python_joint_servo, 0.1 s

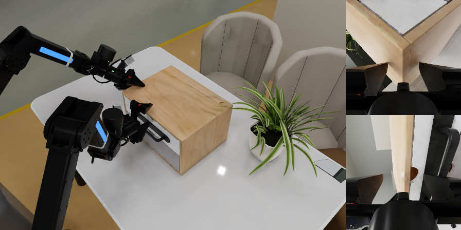R joints 31 135 63 62 24 -87, 510 -21 210, 97 14 -22, -22 0 -98, 79. L joints -3 140 95 6 34 -36, 596 141 194, 62 -57 -54, 1 70 -72, 57. Camera 58 -623 956, 49 51 -71, 72 -69 -1
right.servo_j([0.545, 2.360, 1.101, 1.079, 0.420, -1.510])
right.gripper.move(0.079)
left.servo_j([-0.056, 2.436, 1.652, 0.111, 0.596, -0.627])
left.gripper.move(0.057)

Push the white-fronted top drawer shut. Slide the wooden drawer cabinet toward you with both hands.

right.servo_j([0.550, 2.352, 1.069, 1.094, 0.419, -1.519])
right.gripper.move(0.077)
left.servo_j([-0.062, 2.449, 1.646, 0.116, 0.579, -0.626])
left.gripper.move(0.050)
